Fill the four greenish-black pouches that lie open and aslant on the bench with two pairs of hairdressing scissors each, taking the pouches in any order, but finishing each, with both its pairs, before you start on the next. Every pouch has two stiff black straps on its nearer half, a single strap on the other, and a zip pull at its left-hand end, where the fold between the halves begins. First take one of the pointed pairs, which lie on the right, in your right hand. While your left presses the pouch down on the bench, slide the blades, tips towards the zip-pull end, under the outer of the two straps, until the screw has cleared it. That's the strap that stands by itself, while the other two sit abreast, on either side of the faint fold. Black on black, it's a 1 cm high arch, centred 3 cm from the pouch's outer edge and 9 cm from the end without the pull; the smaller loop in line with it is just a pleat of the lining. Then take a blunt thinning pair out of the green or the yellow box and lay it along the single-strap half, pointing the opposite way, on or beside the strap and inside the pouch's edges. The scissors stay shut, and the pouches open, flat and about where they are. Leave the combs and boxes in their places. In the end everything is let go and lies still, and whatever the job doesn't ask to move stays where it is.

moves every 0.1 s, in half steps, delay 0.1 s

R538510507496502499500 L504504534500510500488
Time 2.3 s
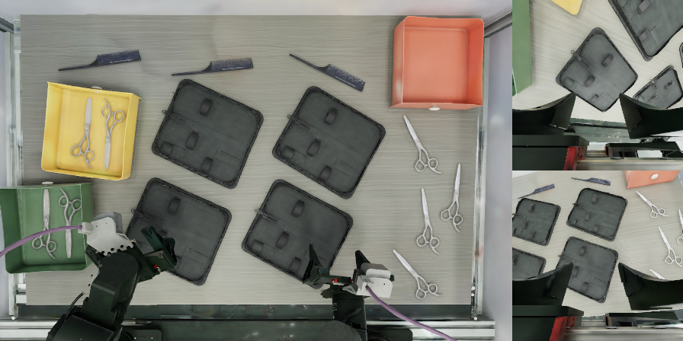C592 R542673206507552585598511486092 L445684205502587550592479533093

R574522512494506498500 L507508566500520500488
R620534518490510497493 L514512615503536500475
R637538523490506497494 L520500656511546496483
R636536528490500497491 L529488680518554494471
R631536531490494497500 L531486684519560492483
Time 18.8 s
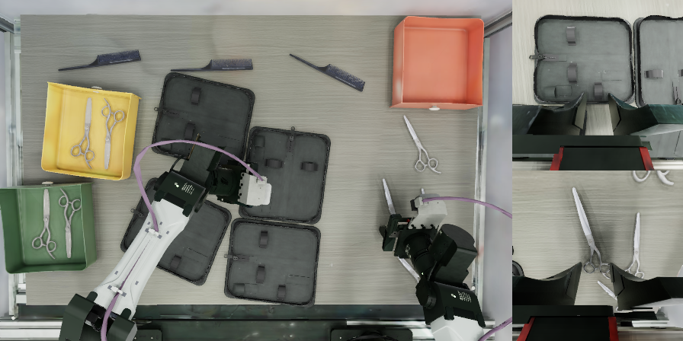C592 R586703212501588547600500499056 L499705236578561487488494401045

R499526492 L512512501
R499526489 L510512497
R497526488 L508512493
R497524488 L507514491
R499514494 L507514491
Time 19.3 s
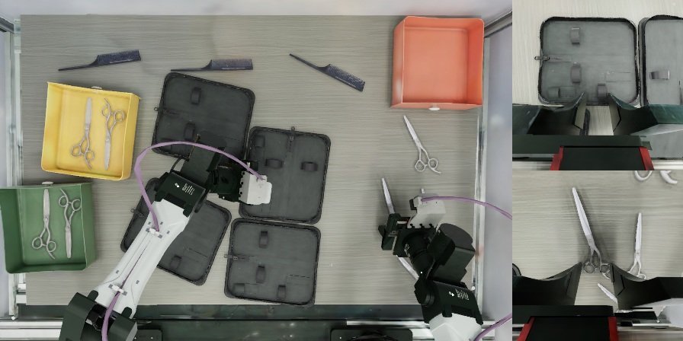C592 R585706212500589546600501499056 L500705238579560489489497401045

R500504500 L505514491
L502510494
L498506499
hold
R498500499498500499514
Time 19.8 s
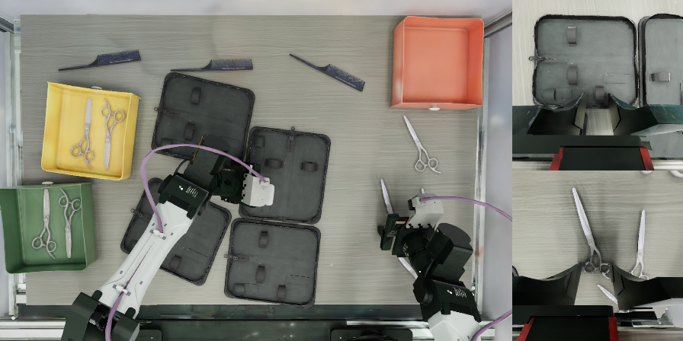C592 R586706212500589546600501499056 L501707237578561489489496401045

R500500497498500499507
R498500499498500499506
hold
hold
hold
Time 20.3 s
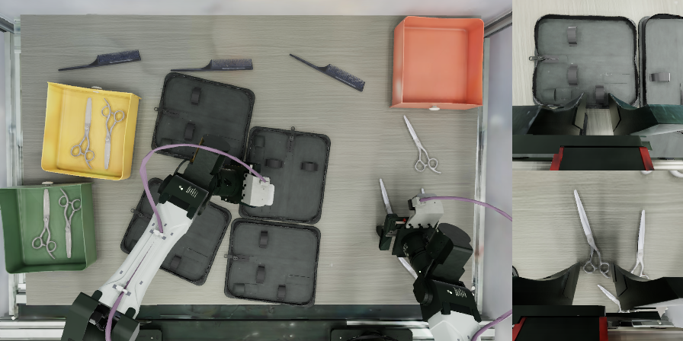C592 R586706212500589546600501499062 L501707237578561489489496401045

hold
R504490498498502499507
R504480498500502500507
R502464494517502501505
R501448496536502500500
R501446496551504499500
R498456496556504500500
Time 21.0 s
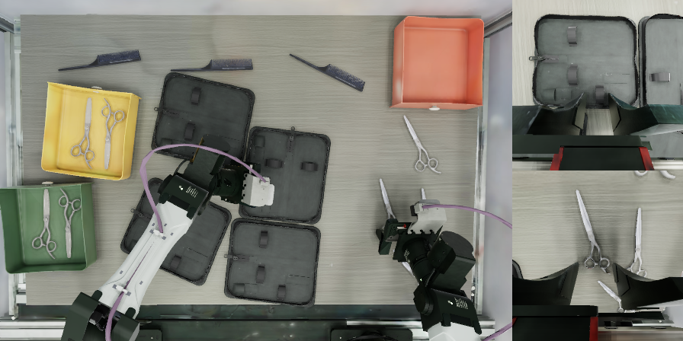C592 R586702209502583555600500497068 L501707237578561489489496401045

R498474506542502502500
R498480516529500502500
R500480523519498502500
R500486520513498503500
R500490513509498502500
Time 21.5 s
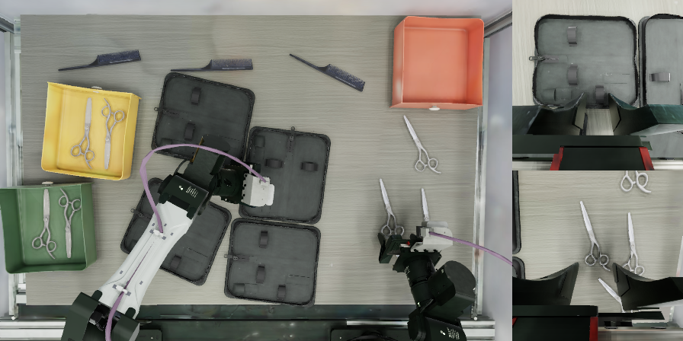C592 R585699209502574567600500497068 L501707237578561489489496401045

R500492510508500503500
R498494506
R498498503
hold
hold
